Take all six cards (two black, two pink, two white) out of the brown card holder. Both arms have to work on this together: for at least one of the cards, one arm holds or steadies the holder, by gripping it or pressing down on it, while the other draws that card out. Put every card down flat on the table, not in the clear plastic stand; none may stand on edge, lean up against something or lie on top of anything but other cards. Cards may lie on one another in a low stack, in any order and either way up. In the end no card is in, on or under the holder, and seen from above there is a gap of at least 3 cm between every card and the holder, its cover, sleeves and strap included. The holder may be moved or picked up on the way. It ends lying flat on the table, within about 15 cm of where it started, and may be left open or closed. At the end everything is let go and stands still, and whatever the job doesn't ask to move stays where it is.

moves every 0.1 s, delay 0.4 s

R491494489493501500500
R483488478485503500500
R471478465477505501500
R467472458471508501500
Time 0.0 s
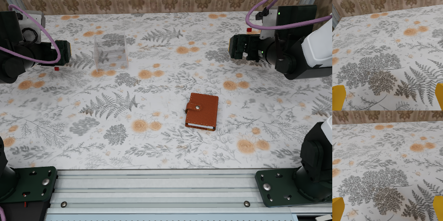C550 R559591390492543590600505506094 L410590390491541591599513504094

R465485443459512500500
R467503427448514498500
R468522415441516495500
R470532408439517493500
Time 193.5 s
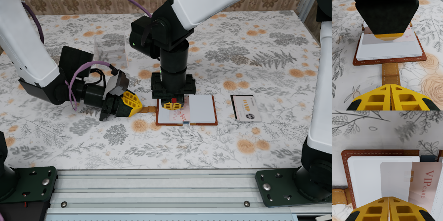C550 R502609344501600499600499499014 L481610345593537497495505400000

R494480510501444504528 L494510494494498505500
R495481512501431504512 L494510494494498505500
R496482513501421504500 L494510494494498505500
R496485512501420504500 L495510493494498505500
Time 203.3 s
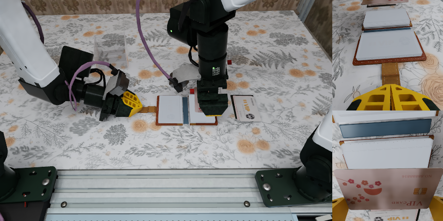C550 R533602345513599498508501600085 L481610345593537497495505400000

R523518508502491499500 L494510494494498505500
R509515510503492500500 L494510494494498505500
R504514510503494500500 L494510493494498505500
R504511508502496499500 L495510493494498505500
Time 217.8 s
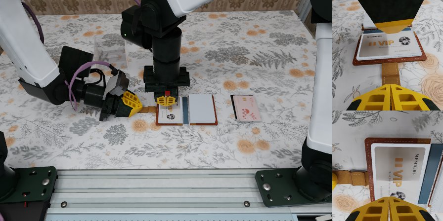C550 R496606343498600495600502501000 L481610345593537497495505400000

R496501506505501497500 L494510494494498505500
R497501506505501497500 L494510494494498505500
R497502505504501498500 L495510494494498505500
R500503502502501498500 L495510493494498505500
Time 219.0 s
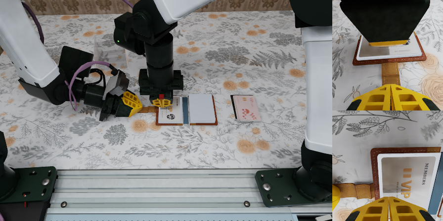C550 R494607345500600500600500498000 L481610345593537497495505400000

R502516498 L494510493494498505500
R504513497 L495510493494498505500
R505510496 L495510493494498505500
R509508495 L495510494494498505500
R513507495 L494510494494498505500
R516505495 L494510494494498505500
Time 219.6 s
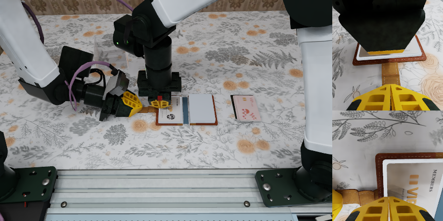C550 R493610346499600501600501498000 L481610345593537497495505400000

R519505494 L495510493494498505500
R522505493498499497500 L495510493494498505500
R525505492497499496500 L495510493494498505500
R525506492496499495500 L495510494494498505500
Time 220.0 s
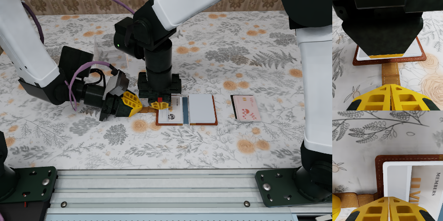C550 R493610346498600501600502498000 L481610345593537497495505400000

R528506491496499495500 L494510494494498505500
R530506491495499494500 L494510494494498505500
R530506491495499494500 L495510493494498505500
R531506491495499493500 L495510493494498505500
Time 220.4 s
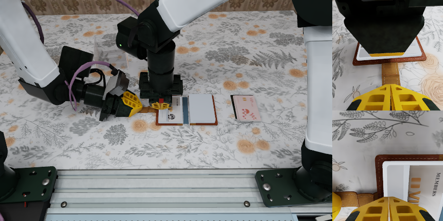C550 R493610346495600504600505498000 L481610345593537497495505400000

R531506490495499494500 L495510493494498505500
R531506490495499494500 L494510494494498505500
R528506490495499493500 L494510494494498505500
R525506491495499493500 L494510493494498505500
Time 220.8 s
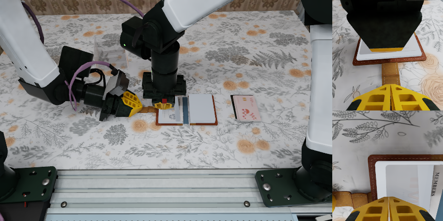C550 R495610346495600504600505498000 L481610345593537497495505400000

R523506491495498494500 L495510493494498505500
R523506491495498494500 L495510493494498505500
R523506491495499494500 L495510494494498505500
R521506491495499494500 L495510494494498505500
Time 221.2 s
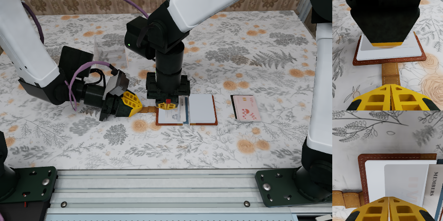C550 R497610346495600504600505498000 L481610345593537497495505400000

R517505492495499494500 L494510494494498505500
R516505492495499494500 L494510494494498505500
R516505492495500494500 L495510493494498505500
R515505492496500494500 L495510493494498505500
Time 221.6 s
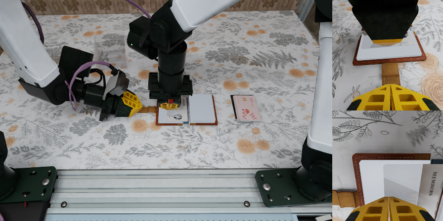C550 R499610346495600504600505499000 L481610345593537497495505400000

R515505492496500494500 L495510493494498505500
R515505492496500494500 L494510494494498505500
R515505491496500494500 L494510494494498505500
R515505492496500494500 L494510493494498505500
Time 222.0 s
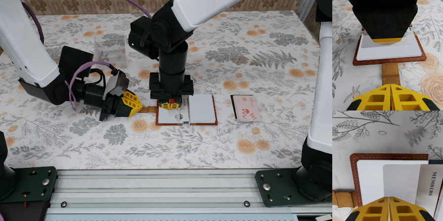C550 R499610346495600504600505499000 L481610345593537497495505400000

R515505492496500494500 L495510493494498505500
R515505492496500494500 L495510493494498505500
R515505492496500494500 L495510494494498505500
R510499494496500494500 L494510494494498505500
R505492497496500494500 L494510494494498505500
R506483496496500494540 L494510493494498505500
R502474499497500497540 L495510493494498505500
R499474503500488499540 L495510493494498505500
R499477505501475500540 L495510494494498505500
R500479507501457500540 L495510494494498505500
R501479509501444501528 L494510494494498505500
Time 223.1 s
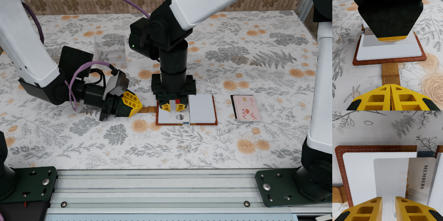C550 R502609344502600499600498499039 L481610345593537497495505400000

R501480511501431501512 L494510494494498505500
R502482511501422501505 L494510493494498505500
R501485511502420501500 L495510493494498505500
R501488510502422501500 L495510493494498505500
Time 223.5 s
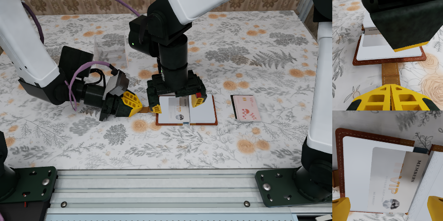C550 R504607343506600496597495524085 L481610345593537497495505400000

R500490509502432502500 L495510493494498505500
R499491509502440503500 L495510494494498505500
R494493510502459504500 L494510494494498505500
R491494510502475505500 L494510494494498505500
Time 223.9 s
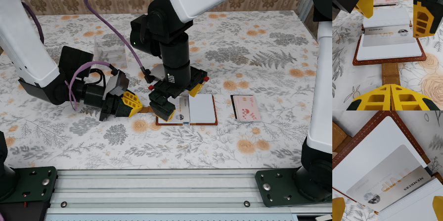C550 R507607344511599498558495581093 L481610345593537497495505400000

R489493511503487506500 L495510493494498505500
R489493510504494506500 L495510493494498505500
R489493509504497506500 L495510493494498505500
R489493508504498506500 L495510494494498505500
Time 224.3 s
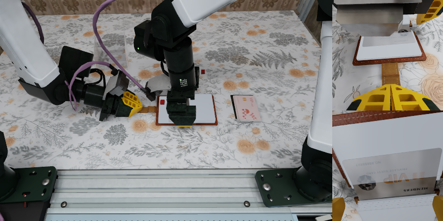C550 R510608343514599500507499600093 L481610345593537497495505400000

R489492508504499506500 L494510494494498505500
R489492508504499506500 L494510494494498505500
R490492507503499505500 L494510493494498505500
R491492506503500504500 L495510493494498505500
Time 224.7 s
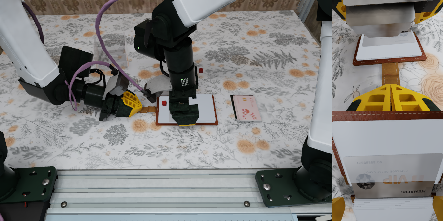C550 R510608344514599500502499600093 L481610345593537497495505400000

R493492505502500504500 L495510493494498505500
R493493504502500503500 L495510494494498505500
R495495503 L494510494494498505500
R496497502 L494510494494498505500
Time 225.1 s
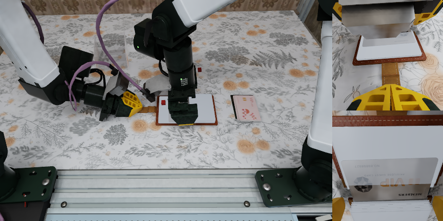C550 R509608345512599502501498600093 L481610345593537497495505400000

R498499501 L495510493494498505500
L495510493494498505500
L495510493494498505500
L494510494494498505500
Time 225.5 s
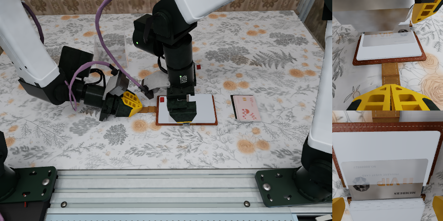C550 R508606346510599504501496600093 L481610345593537497495505400000

L495510494494498505500
R502504499499501499500 L494510493494498505500
R503507499498501498500 L495510493494498505500
R504510499497501497500 L494510494494498505500
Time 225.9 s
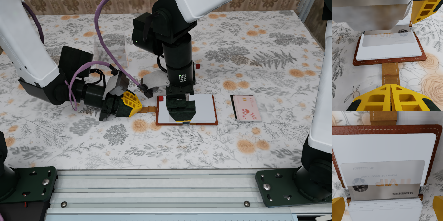C550 R508606346509599504501496600093 L481610345593537497495505400000

R504510499497501497500 L495510494494498505500
R505513497497501496500 L495510494494498505500
R506516496496501495500 L495510493494498505500
R507519494495501494500 L494510494494498505500
R507520494495500494500 L494510494494498505500
R506518495495500495500 L494510493494498505500
R505514495496501496500 L495510493494498505500
R505513496496501496500 L495510493494498505500
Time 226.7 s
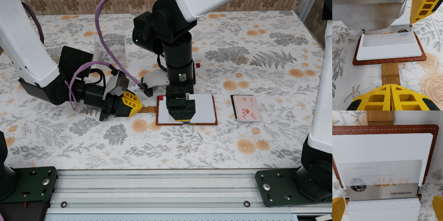C550 R508607347510599504501496600093 L481610345593537497495505400000

R505513496497500496500 L495510494494498505500
R505513496497500496500 L495510494494498505500
R505511496497500497500 L494510494494498505500
R504506497 L494510494494498505500
